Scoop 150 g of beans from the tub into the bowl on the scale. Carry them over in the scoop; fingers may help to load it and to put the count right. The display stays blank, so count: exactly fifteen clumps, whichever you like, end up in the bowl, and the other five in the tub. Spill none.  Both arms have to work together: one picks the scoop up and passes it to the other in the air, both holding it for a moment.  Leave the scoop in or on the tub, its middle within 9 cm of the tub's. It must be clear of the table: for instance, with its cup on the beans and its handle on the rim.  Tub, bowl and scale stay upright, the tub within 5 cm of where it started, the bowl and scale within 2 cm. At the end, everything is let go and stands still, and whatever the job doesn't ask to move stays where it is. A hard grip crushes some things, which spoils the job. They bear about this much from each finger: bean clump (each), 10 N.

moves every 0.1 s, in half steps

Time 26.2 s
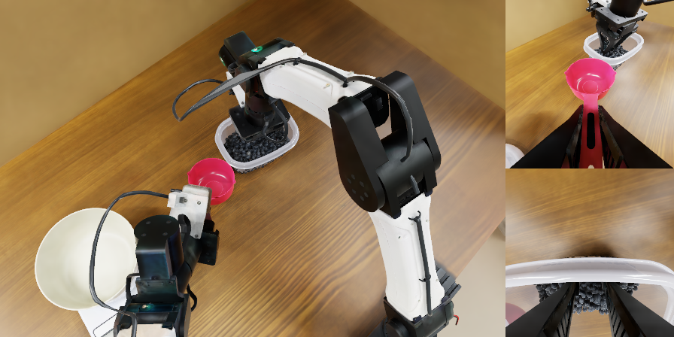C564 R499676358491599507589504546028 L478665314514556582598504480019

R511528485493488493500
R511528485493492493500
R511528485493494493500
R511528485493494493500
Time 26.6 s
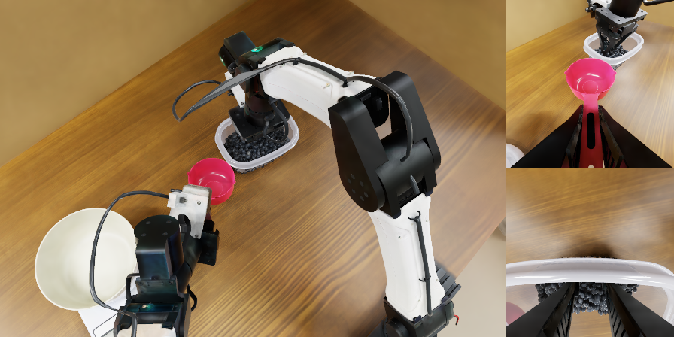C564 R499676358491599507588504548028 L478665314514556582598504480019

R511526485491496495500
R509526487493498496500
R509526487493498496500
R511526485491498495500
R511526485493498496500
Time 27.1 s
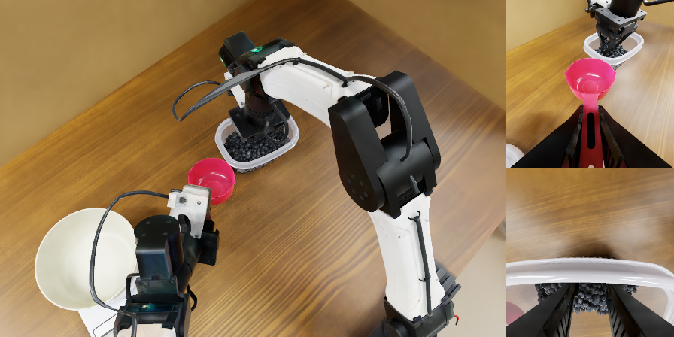C564 R499676358491599507587504549028 L478665314514556582598504480019

R509526487493498496500
R511526485491500495500
R518528489495478487500
R528530493498458479500
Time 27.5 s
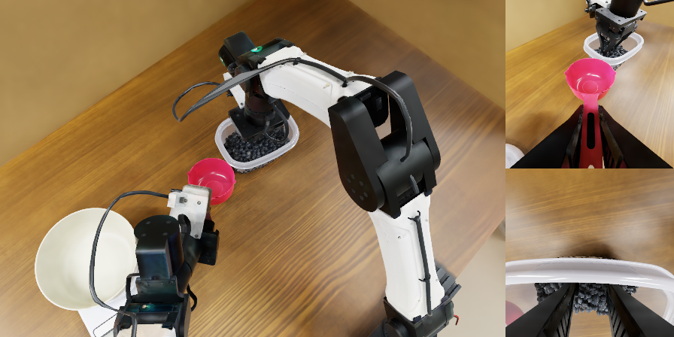C564 R499676358491599507585503553028 L478665314514556582598504480019

R528530493496504483500
R527530492495562490500
R511530483487564502500
R493530472481548509500
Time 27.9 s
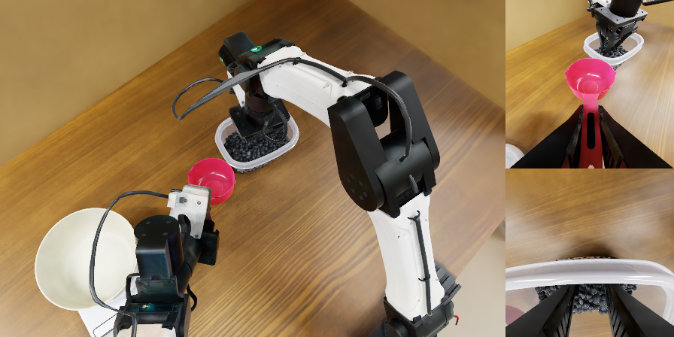C564 R499676359492599508591504541028 L478665314514556582598504480019

R493530472485482505500
R495530473490428499500
R503526481494452495500
R514524488497494492500
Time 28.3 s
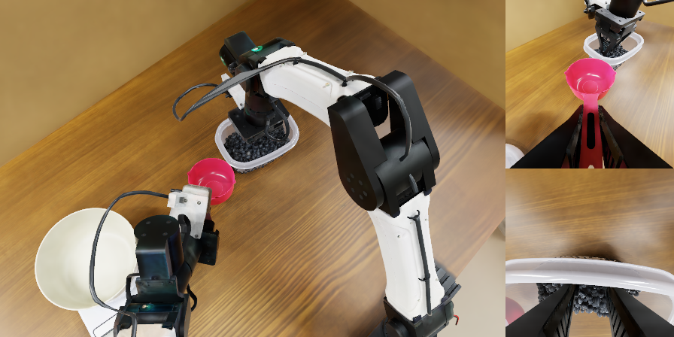C564 R498676358490599506584506555028 L478665314514556582598504480019

R516524488495514493500
R516524488494514492500
R515524487494510492500
R515524487495508490500
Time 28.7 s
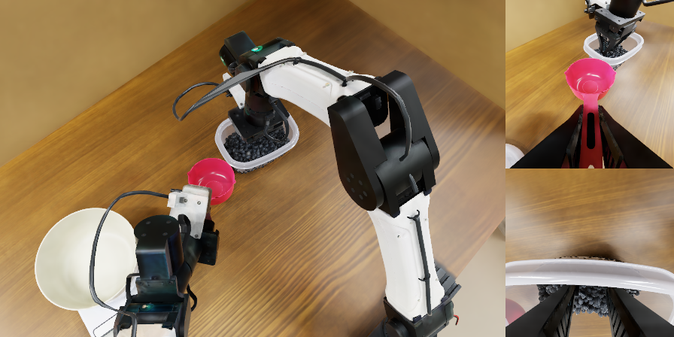C564 R498676358490599506585506552028 L478665314514556582598504480019

R515522487497506492500
R515522487497506492500
R516522488495504490500
R515522487495504490500
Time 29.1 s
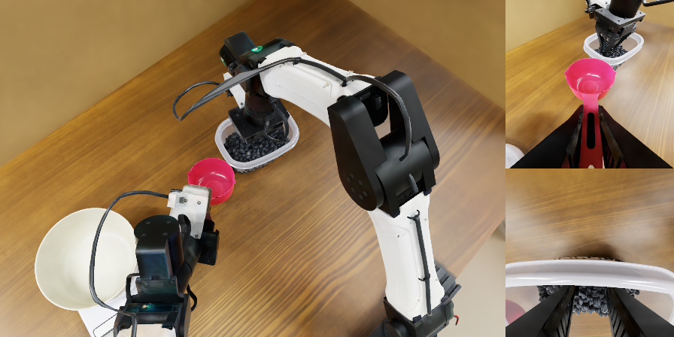C564 R498676358490599506586506550028 L478665314514556582598504480019

R515522489497502492500
R515522489497502492500
R516522488497500492500
R515522487497500492500
R515522487497500492500
R511526494496524496500
R507530501497548500500
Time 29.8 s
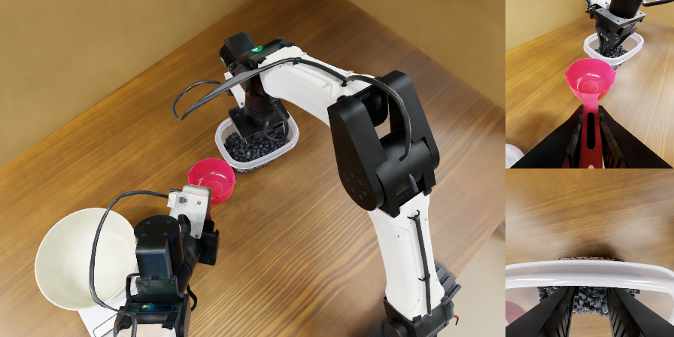C564 R498676358490599506589506546028 L478665314514556582598504480019

R513530504499564499500
R520530505498572496500
R529528492498522485500
R536522481495470476500
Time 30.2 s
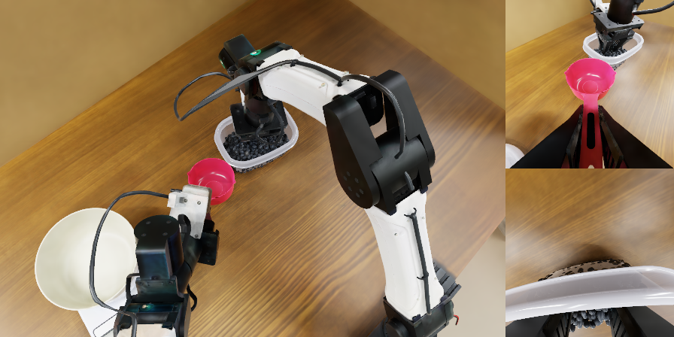C564 R499679360492599508597506525028 L478665314514556582598504480019

R528510472493424478500
R524508468491396481500
R508504467490396491500
R494504465489402501500
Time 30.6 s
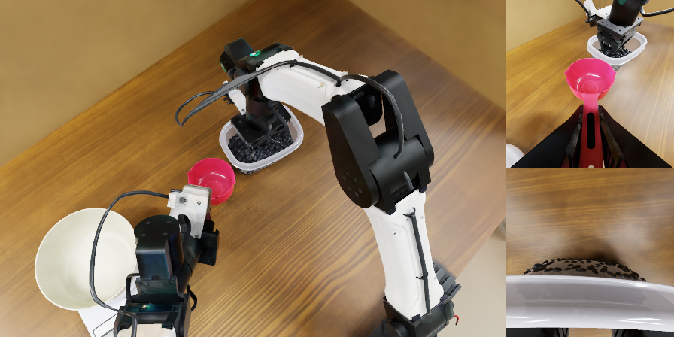C564 R501680357496600505582501557028 L478665314514556582598504480019

R485502478492460509500
R478502488494512516500
R488498492496542510500
R498494496499554507500
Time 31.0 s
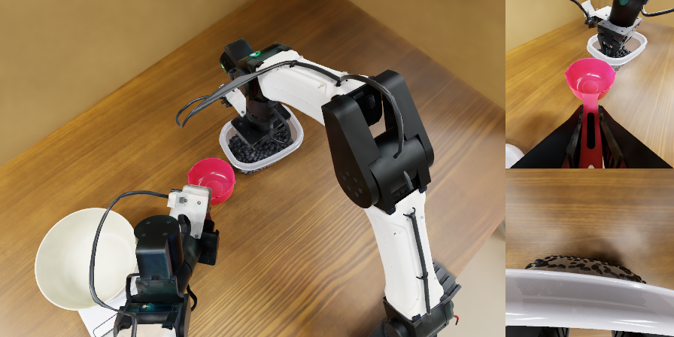C564 R501680357496600504579501562028 L478665314514556582598504480019

R498494496497540506500
R497496492497526506500
R497494492497514506500
R497494492499508504500
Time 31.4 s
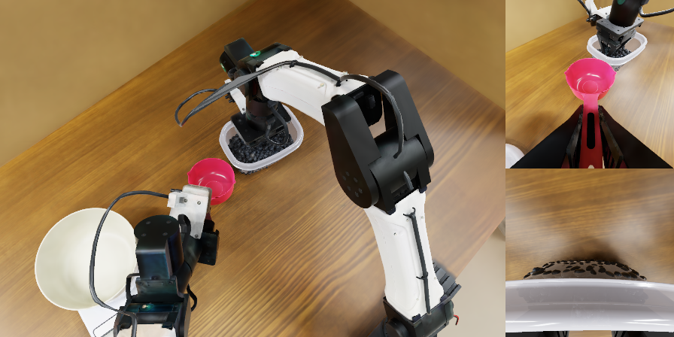C564 R501680358495600505586502551028 L478665314514556582598504480019

R497494492497506503500
R497496489497504503500
R497494492
R497496492
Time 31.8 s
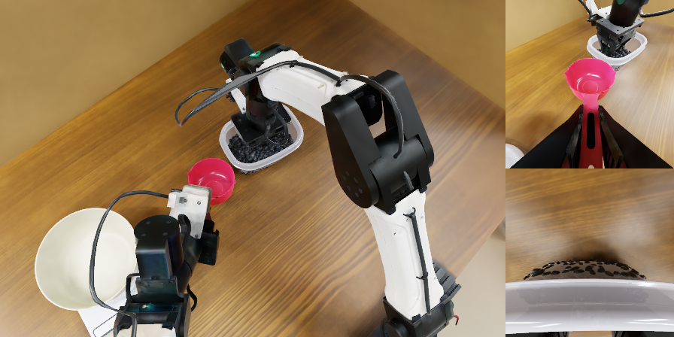C564 R501680358495600505587502550028 L478665314514556582598504480019

R497496492
R498496493
R500496494
R498494496
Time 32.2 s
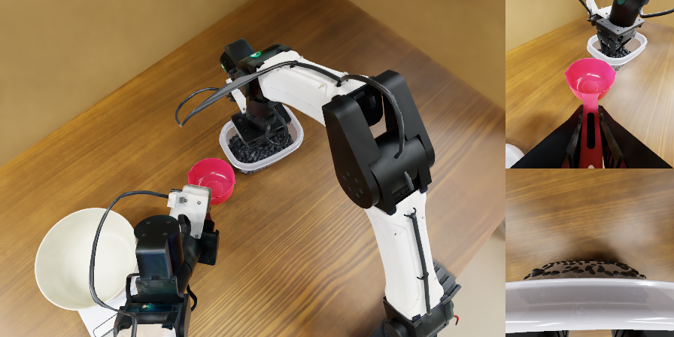C564 R501680358495600505587502549028 L478665314514556582598504480019

R498496496
R497496497
R497496497
R499496499
R499496499
R499496499
R497496497
R499496499
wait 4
R499496501
R499496501501500501490
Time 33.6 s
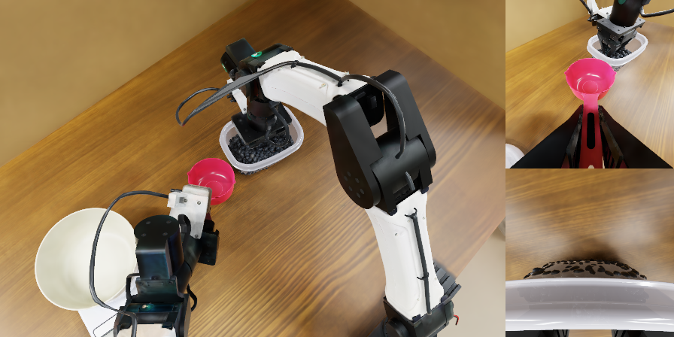C564 R501680357494600505587503549028 L478665314514556582598504480019

R499498501501500501490
R499498504501500501495
R499498507
R500496508
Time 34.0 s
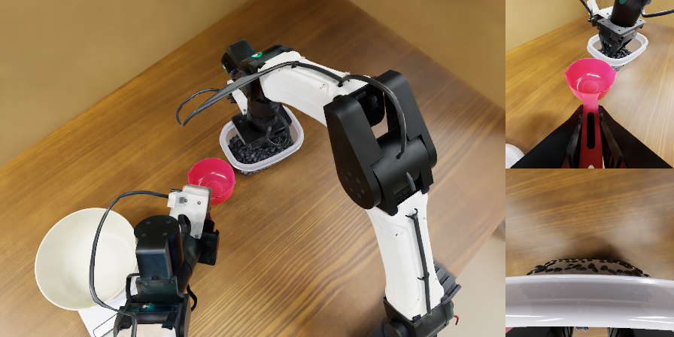C564 R501680356494600503587504549021 L478665314514556582598504480019

R500496508
R496474513509500502500
R492450517513500506500
R488412516520500510500
R484380515526498516500
R479376481519496512500
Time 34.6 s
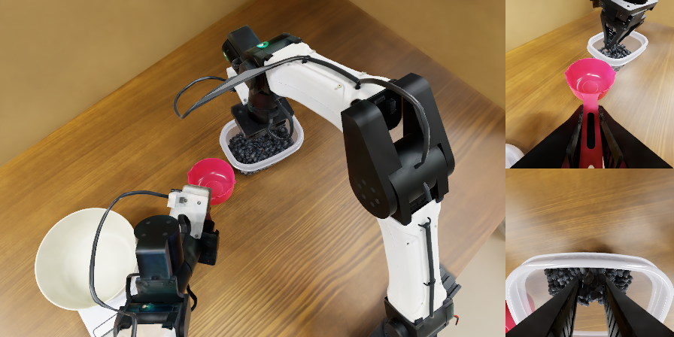C564 R500668357489599511587505549021 L478665314514556582598504480019

R475392442509492505500
R473436432500492500500
R476470440494494497500
R487490469
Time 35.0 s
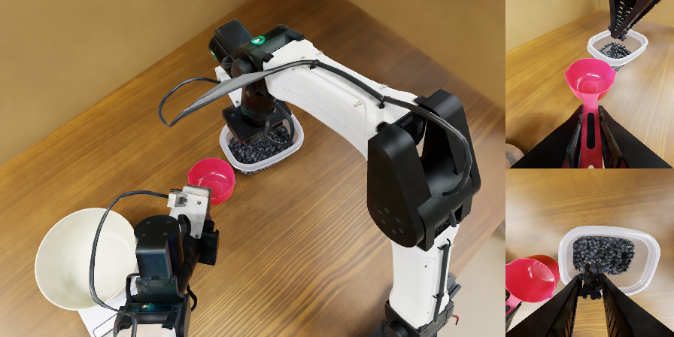C564 R497658347489599509584505554021 L478665314514556582598504480019

R494494489
R493494499
R493494499
R493494499
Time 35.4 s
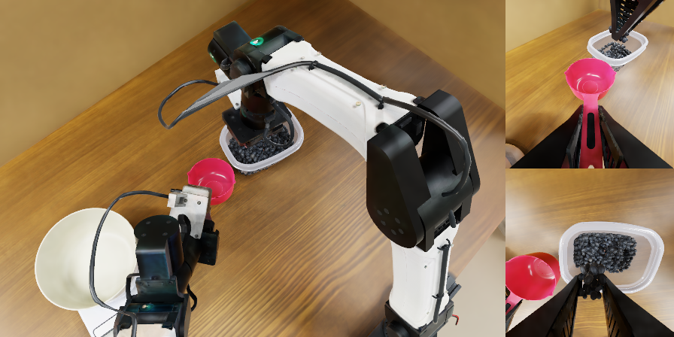C564 R498658346490599507584505554021 L478665314514556582598504480019

R492492500
R492492500
R493492502
R496492502
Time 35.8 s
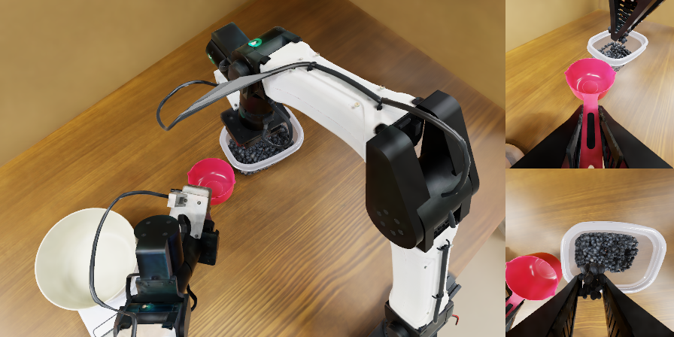C564 R497658345490599507585505553021 L478665314514556582598504480019

R497492503
R497492503
R497494503
R497496503
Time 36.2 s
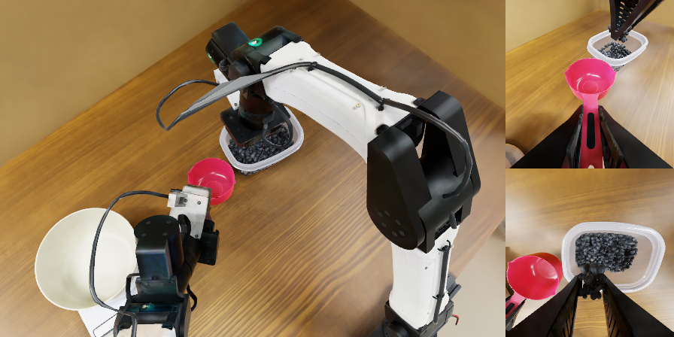C564 R497658345489599508585505553021 L478665314514556582598504480019

R497498503
R497498503
R497498503
R499498504
R499498504
R499498504
R500498503
R500498503
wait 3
R490496493500498503500
R482494487500498506500
R457488464498492511500
R439486442495488517500
R426494418488486519500
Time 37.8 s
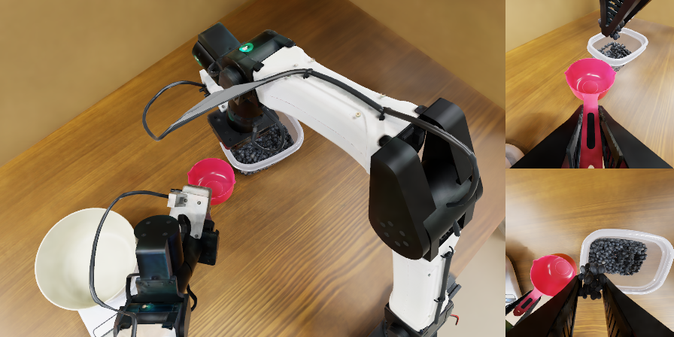C564 R489654342481598510581510558021 L478665314514556582598504480019

R425504404480484519500
R442542415473488508500
R460574431472490498500
R484584455476494491500
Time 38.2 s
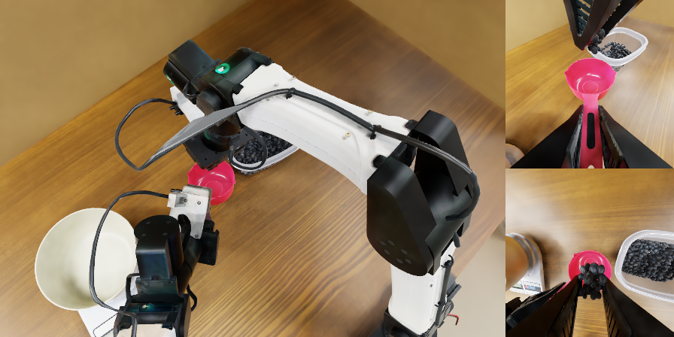C564 R478653331473596503575519563021 L478665314514556582598504480019

R500594467475498486500
R509580476480500487507
R510562480484500488507
R512550481485500489505
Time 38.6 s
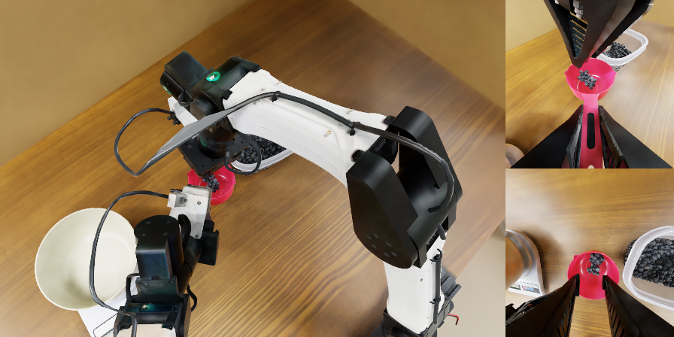C564 R477658330474597499575521563027 L478665314514556582598504480019

R512550481487500491500
R512550481487500491500
R512550481488500489500
R513496485496502499500
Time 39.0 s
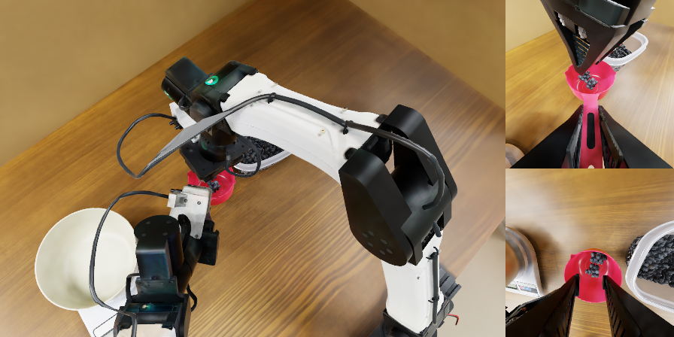C564 R478661329477597496576521562028 L478665314514556582598504480019

R511434494506504511500
R516422509510506512500
R522428520513506509500
R547452546514512502500
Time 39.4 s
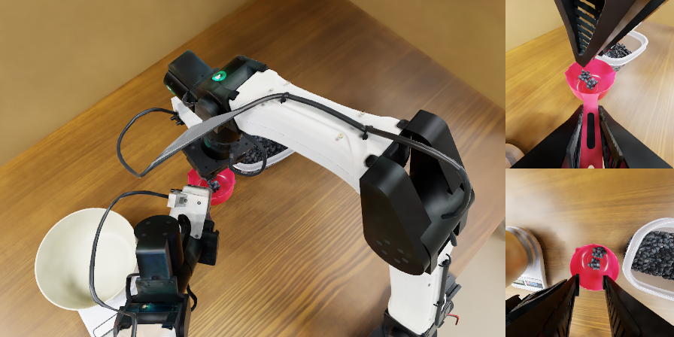C564 R479655329474596498576522562028 L478665314514556582598504480019

R571470570517518496500
R593478588518520489500
R606484589519518485500
R608494583518516481500
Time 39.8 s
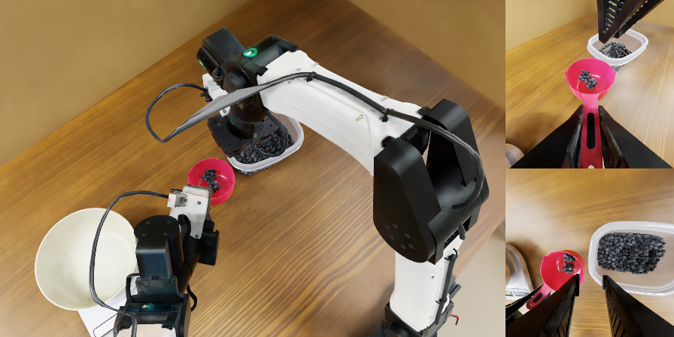C564 R491655341478597505584517552028 L478665314514556582598504480019

R608502577515514478500
R588506558510510480500
R570506542508506483500
R542506525505502486500
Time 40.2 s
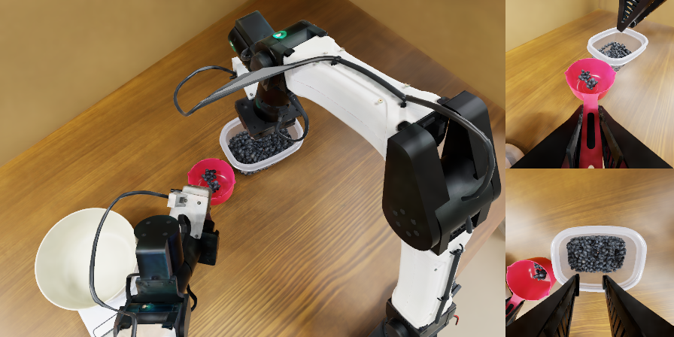C564 R502656349484598510588509547028 L478665314514556582598504480019

R528504514504500490500
R522502512502498491500
R520500510504498493500
R520500510504500493500
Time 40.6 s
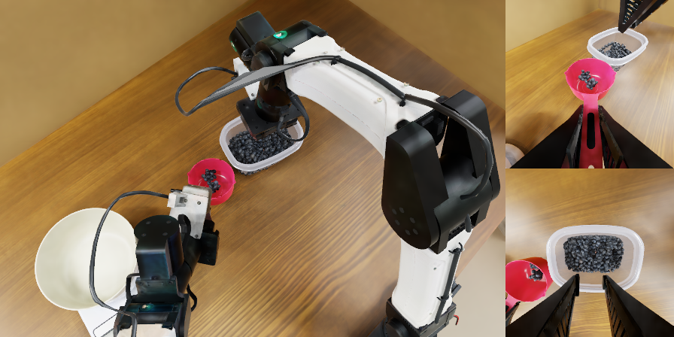C564 R503657350486598510588508547028 L478665314514556582598504480019

R520500510504500493500
R516500509503500494500
R512500505
R506500503
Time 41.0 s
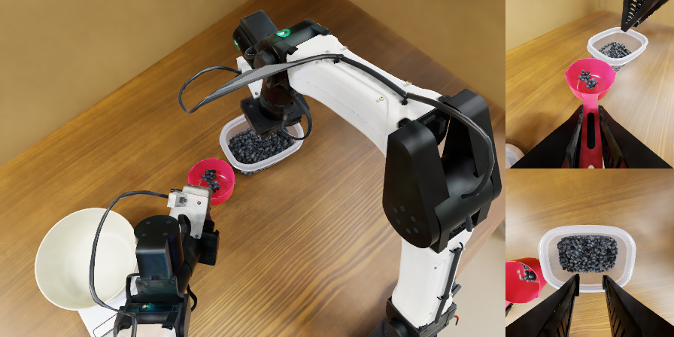C564 R505657351488599512588505547028 L478665314514556582598504480019

hold
hold
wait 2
R473516508500492508500
R448532518501484514500
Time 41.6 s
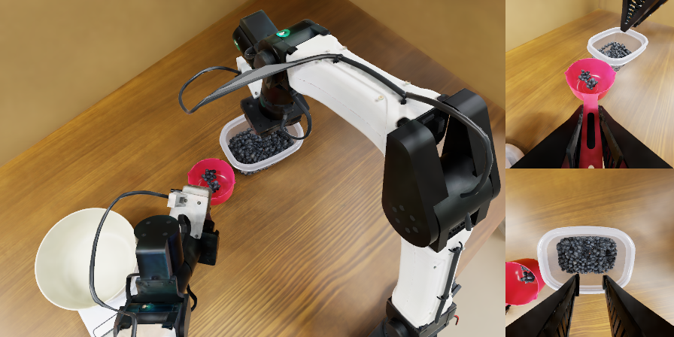C564 R504658352488598513587505549028 L478665314514556582598504480019

R437556518498470514500
R435568509495456512500
R452562499492464509500
R464554492490476505500
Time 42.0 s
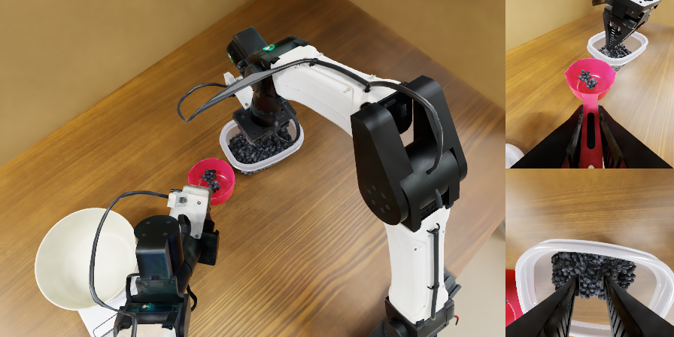C564 R500671354485599506580508560028 L478665314514556582598504480019

R473544488490486502500
R476540491490490502500
R476530491492502503500
R476526491490514505500
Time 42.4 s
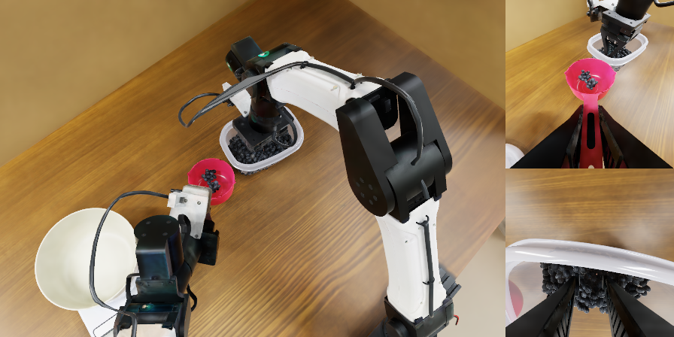C564 R500676353487599502579509561028 L478665314514556582598504480019

R477524490486548506500
R478524488483578506500
R480522487487546505500
R480520490494500503500
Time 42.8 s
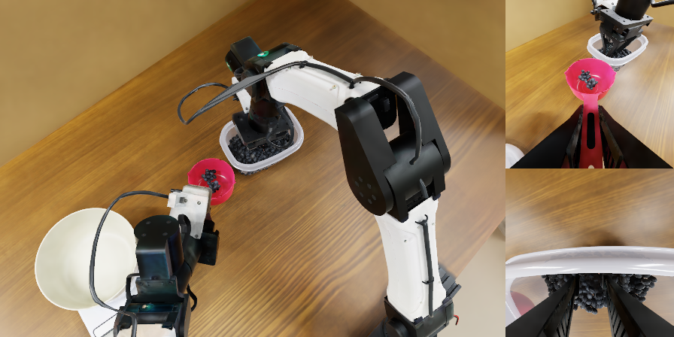C564 R500676354486599502590512541028 L478665314514556582598504480019

R480520490497484503500
R480520490497484503500
R480520490496490502500
R480520490494492503500
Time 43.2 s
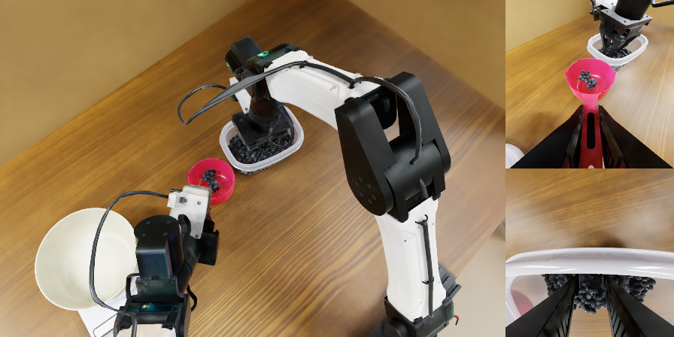C564 R499676354486599502588511545028 L478665314514556582598504480019

R480520490494494503500
R480520490494494503500
R481518488494496503500
R481520488494496503500
